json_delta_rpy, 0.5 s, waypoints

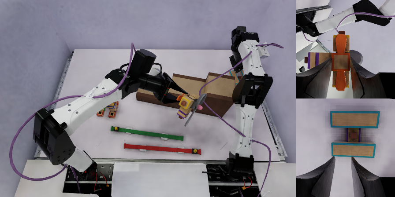R 519 -433 81, 11 -55 -83, -99 -9 -7, 28. L 222 -77 289, 0 -89 -46, 53 -39 75, 31. Camera -110 32 836, 51 2 -86, 1 -100 -2

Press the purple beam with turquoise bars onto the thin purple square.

{"right": {"position": {"x": -16.0, "y": -9.7, "z": -11.5}, "rotation": {"roll": -2.3, "pitch": 5.0, "yaw": -0.7}, "grip": 0.36}, "left": {"position": {"x": 2.1, "y": 0.9, "z": -0.4}, "rotation": {"roll": 0.1, "pitch": 0.0, "yaw": 0.3}, "grip": 0.00}}
